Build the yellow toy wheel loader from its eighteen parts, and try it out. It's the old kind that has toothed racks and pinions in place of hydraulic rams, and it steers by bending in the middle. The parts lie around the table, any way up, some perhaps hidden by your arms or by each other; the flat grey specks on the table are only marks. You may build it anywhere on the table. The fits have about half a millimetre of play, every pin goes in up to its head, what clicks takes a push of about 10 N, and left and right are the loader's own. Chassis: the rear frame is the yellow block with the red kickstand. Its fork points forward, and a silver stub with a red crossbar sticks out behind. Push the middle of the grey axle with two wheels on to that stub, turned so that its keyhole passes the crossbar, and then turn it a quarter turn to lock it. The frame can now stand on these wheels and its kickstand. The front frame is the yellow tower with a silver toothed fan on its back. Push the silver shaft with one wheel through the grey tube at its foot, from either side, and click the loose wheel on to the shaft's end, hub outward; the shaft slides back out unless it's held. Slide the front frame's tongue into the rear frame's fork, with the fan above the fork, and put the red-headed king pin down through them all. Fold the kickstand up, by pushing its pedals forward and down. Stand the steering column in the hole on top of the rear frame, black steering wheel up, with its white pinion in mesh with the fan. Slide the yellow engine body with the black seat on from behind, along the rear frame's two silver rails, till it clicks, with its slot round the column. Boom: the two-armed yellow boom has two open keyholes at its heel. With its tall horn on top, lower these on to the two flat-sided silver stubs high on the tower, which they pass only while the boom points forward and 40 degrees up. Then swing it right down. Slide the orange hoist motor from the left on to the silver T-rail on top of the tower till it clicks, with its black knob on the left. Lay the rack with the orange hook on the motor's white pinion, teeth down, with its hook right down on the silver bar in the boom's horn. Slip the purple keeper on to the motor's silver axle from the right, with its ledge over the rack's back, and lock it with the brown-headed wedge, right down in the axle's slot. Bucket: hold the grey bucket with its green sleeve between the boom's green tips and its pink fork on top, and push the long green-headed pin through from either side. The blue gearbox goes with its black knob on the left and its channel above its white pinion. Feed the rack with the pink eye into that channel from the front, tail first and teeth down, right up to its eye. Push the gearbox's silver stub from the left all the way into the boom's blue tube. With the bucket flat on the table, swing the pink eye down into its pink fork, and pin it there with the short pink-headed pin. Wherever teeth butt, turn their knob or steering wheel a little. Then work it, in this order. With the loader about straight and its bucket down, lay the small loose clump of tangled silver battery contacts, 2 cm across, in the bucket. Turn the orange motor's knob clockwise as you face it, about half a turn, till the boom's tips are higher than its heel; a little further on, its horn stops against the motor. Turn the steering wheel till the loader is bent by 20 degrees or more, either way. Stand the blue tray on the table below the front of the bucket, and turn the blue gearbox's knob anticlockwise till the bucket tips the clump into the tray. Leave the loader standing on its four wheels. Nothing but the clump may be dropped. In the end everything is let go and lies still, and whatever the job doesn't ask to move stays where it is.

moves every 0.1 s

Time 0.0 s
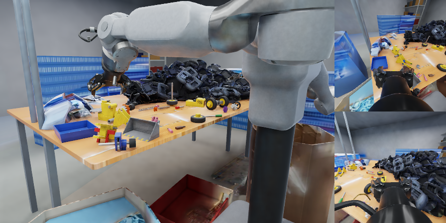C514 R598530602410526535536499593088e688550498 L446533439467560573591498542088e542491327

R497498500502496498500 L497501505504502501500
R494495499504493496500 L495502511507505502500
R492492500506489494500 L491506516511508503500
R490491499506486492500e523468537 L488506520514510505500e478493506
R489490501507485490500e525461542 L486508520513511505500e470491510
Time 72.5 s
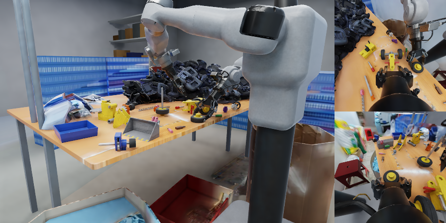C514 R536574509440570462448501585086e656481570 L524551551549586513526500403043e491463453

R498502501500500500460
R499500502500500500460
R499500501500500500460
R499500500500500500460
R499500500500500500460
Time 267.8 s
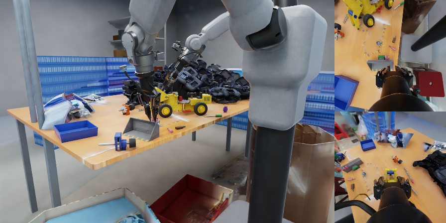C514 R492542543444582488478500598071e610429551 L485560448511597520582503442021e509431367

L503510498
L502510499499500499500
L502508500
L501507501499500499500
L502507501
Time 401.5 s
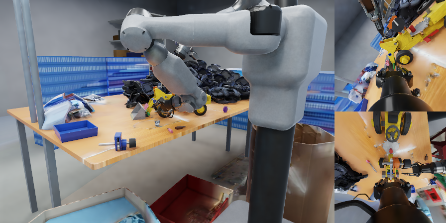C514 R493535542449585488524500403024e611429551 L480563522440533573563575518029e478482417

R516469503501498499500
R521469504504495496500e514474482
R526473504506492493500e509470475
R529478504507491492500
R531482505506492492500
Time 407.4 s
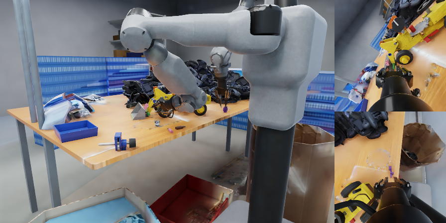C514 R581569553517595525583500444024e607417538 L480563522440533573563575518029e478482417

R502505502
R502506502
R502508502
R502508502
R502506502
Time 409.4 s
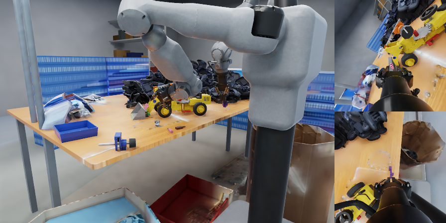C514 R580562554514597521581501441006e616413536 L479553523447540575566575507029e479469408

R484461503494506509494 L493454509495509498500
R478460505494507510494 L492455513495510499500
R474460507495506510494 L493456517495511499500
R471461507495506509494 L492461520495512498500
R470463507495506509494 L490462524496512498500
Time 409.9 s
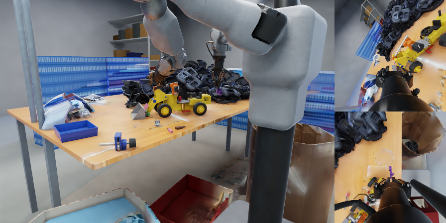C514 R570543556500600509573506432006e633407533 L478535531467551579569570483029e485451397

R469466508495506510494 L491467528496514499500
R469469507495506509494 L493470532496516499500
R469472507495506509494 L492475533495516499500
R468473507495505509494 L491480533495515500500
R478482505496504506494 L492487523497509501500
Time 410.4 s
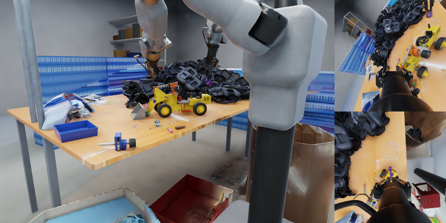C514 R556529558486599501564510424006e638408534 L478525546491560580563565458029e487442403

R477484505496504507494 L493492521497508501500
R472483504494505508494 L499498523495511500500
R472483506495505508494 L496497523496510501500
R470485506495505508494 L495500522495510502500
R467487506494506509494 L495505522494510502500
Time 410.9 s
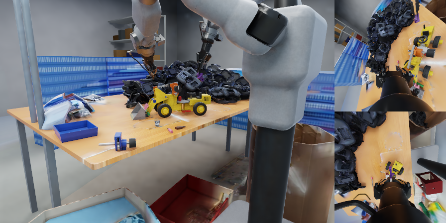C514 R542522560472596493556510418006e639411538 L478525556505567574553561441029e488441416

R466487507494506509494 L495504523495510501500
R465491507494506509494 L495509522494510501500
R463494507494507510494 L494513522492510502500
R468497506494506509494e497516518 L495512520493509502500
R468501505494506509494e497518520 L493516522493509502500
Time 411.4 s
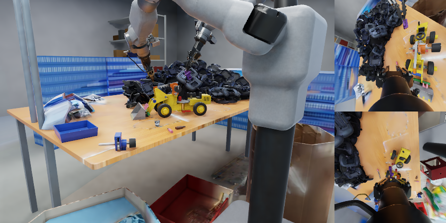C514 R525518563456589487544510411006e636417545 L478531566517576563539553425029e490444435

R465504504493507510494 L493524523492510502500
R472505503494506508494 L494523521493508502500
R473509503494506509494 L494511511497503501500
R470513501493507511494 L496501505e497509503
R478515500494506508494 L499499501e496507497
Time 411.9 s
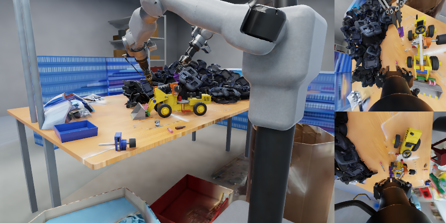C514 R510523565439578485532506405006e634426553 L476537572521581555531548418029e492452448

R484514496494505507494
R486512492494505508494
R490514492494504507494
R493511492495503505494
R497506492497502503494
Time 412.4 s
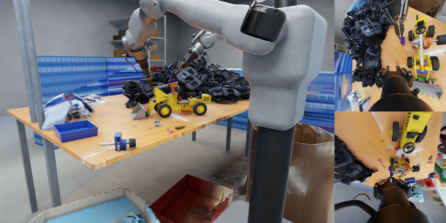C514 R504528563430569484524501403006e634432558 L476537572521581555531548418029e491453447

R500503490
R501501490
R501500491e507504503
R501499491499501501494e507505503 Le497506497
R501501491 Le496506497
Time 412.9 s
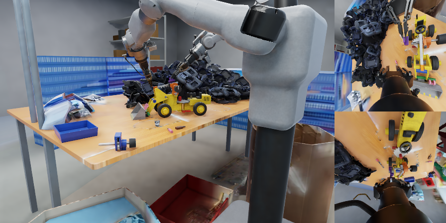C514 R504528559429568484523500403006e636434559 L476537572521581555531548418029e491454447

R502501492 L501499502
R500499496
hold
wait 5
R498501498501499501494
R496501497503499501494
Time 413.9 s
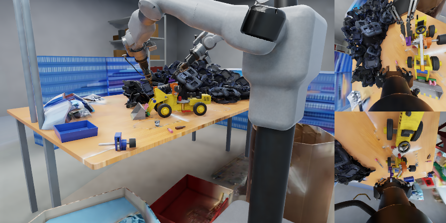C514 R504528557428568484523501403006e636433559 L476537572521581555531548418029e490454447

R497501497
R499501497
hold
hold
R500500500
R499499499
R499500499
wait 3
R501500497
R502500494
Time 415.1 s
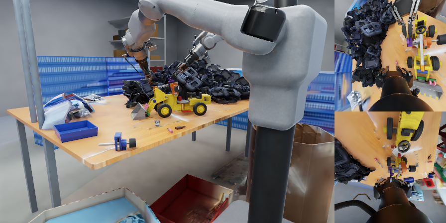C514 R504529556428568485523503403006e635433559 L476537572521581555531548418029e490454447

R502499494
R501499495
R501499495
R502499495
R502499494
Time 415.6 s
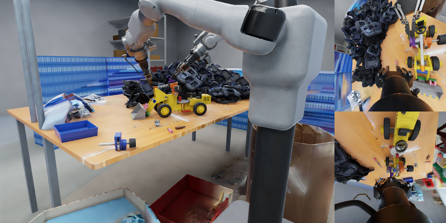C514 R504528553428568485524503403006e636432558 L476537572521581555531548418029e490454447

R502500493
R502500494
R502500494
R502499494
R502499494
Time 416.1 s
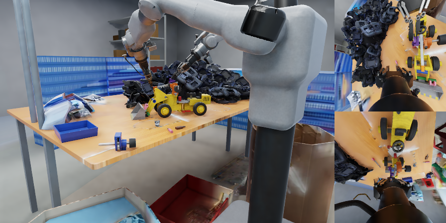C514 R505528550428568485524503403006e637432558 L476537572521581555531548418029e490454447

R502499494
R502500494
R502500495
R502500494
R502500493
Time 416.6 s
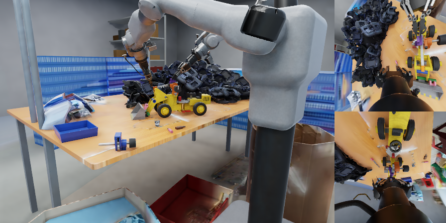C514 R505528548428568485523503403006e637432558 L476537572521581555531548418029e490454447

R502500494
R502500497
hold
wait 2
R501500499500500500517
R500500500500500500517
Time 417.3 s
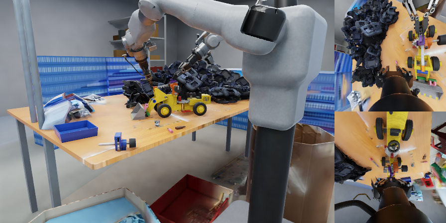C514 R506528546428568484524503403013e638431558 L476537572521581555531548418029e490454447

R500500500500500500514
R500500501500500500505
hold
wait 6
R503497502 L504493489498500500500
R506494502 L508486479496499500500
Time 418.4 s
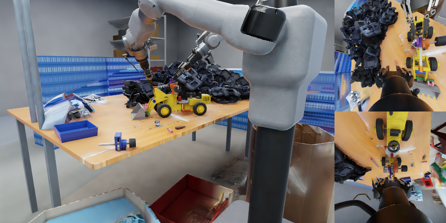C514 R507527547428568484524503403022e639431557 L477536569521582554532546417029e490453445

R508491503 L509482472495498500500
R510491501 L511485468495499499500
R509492501 L511489471495499499500
R509491500 L511493469495498500500
R509489501 L513494466495499500500
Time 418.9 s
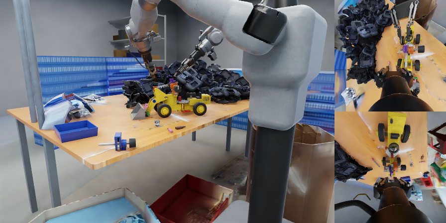C514 R511523548428568484524503403022e644430556 L483530555520586547535539415029e490443434

R507491501 L509496474496499499500
R506490500 L509499474496499499500
R507487499 L511501468495499500500
R505490500 L508501476496499500500
R502497499e505503501 L509502476497499500500
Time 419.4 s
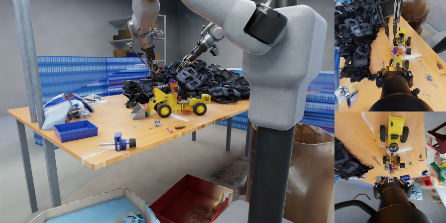C514 R513517549428568485524503403022e649429555 L487529543520589542537533413029e490439424

R502502498 L511505469496499499500
R500501498 L508504474496499500500
L509505474496499500500
L511507468496499500500e498500477
L509507471496499499500e498502478
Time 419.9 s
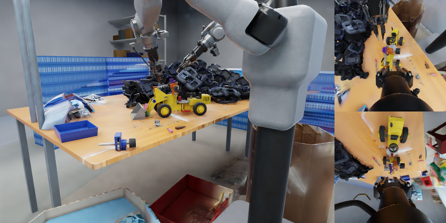C514 R513518549428568484524503403022e650430555 L491532528520591536539526412029e490437415

L512507472496499499500
L513508470496499500500
L512511467496499500500
L512513467496499499500
L512514467495499499500
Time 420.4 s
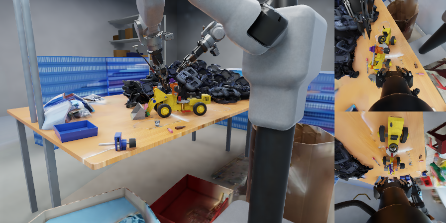C514 R513518549428568484524503403022e650430555 L497537514521593530541520411029e490437405

L513516466495499499500
L509510477
L508512478497499500500
L509515474497499500500
L513520467496499499500
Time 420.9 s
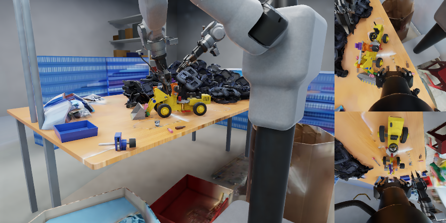C514 R513518548428568484524503403022e650430555 L502543501521595525542514411029e491438398

L508513478497499500500
L508514480497499500500
L509518476496499500500
L512524470495499499500
L509515480497499499500e498509490
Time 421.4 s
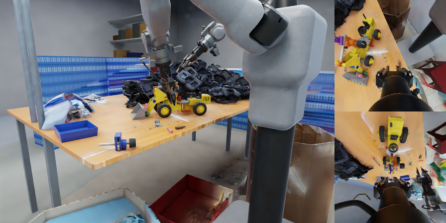C514 R513518548428568484524503403022e650430555 L506552489521596519544508411029e490440393

L508517482497499499500e497510493
L509521482496499499500
L510523481496499499500
L508519484497499499500
L506513488
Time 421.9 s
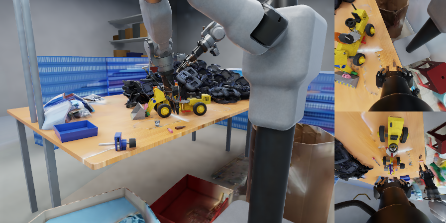C514 R513518548428568484524503403022e650430555 L509560482522596515546503411029e489443391

L504512493498500500500
L504512496
L504512497498500500500
L503511497
L502509497
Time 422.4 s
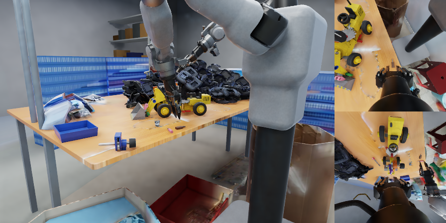C514 R513518548428568484524503403022e650430555 L511565481522597513546502411029e488444393

L502508497499499500500
L502509498
L503508497498500500500
L502505497
L501502498
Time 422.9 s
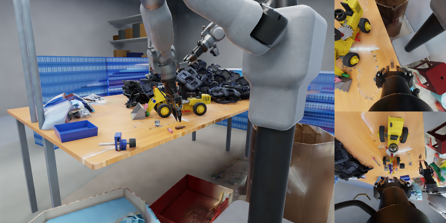C514 R513518548428568484524503403022e650430555 L512568481522597512546500411029e487445395

hold
hold
L500506499500495499500
L501511499499490499500
L503513498499492499500
L505511499499497499500
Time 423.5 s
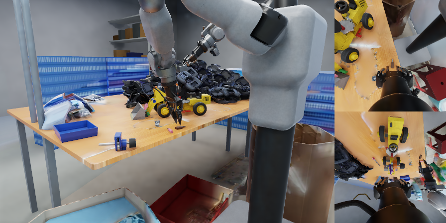C514 R513518548428568484524503403022e650430555 L512572481521597513554499416029e486447396

L504509499
L502508500
L501507501
L501507502
L501507502e500497508
